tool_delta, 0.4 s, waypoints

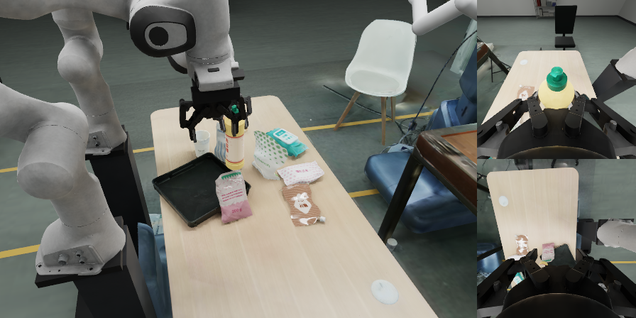R -57 449 635, 1 100 0, -97 1 -23, 85. L -13 596 894, 18 65 -74, -97 0 -25, 61. Camera 909, 0 63 77, 100 0 0

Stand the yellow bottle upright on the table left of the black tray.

L414580409500501500460
